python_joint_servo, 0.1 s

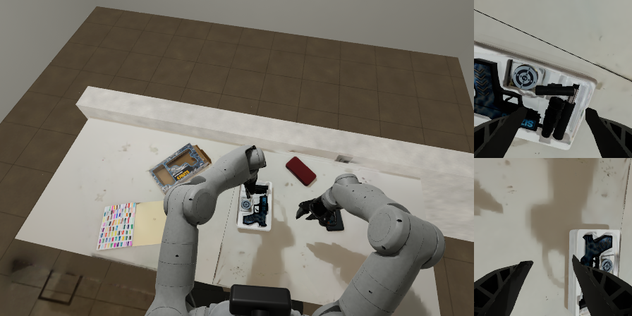R joints 43 -70 -92 -95 -25 -43 -26, 377 -204 149, -13 39 -91, 1 92 39, 51. L joints -16 -90 55 -59 94 -40 43, 512 26 117, 2 -4 -100, 96 27 0, 70. Camera 77 49 1173, 48 3 -88, 8 -100 1
right.servo_j([0.742, -1.228, -1.611, -1.664, -0.434, -0.750, -0.457])
right.gripper.move(0.051)
left.servo_j([-0.284, -1.571, 0.953, -1.035, 1.644, -0.693, 0.750])
left.gripper.move(0.070)

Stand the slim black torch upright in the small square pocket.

finish()
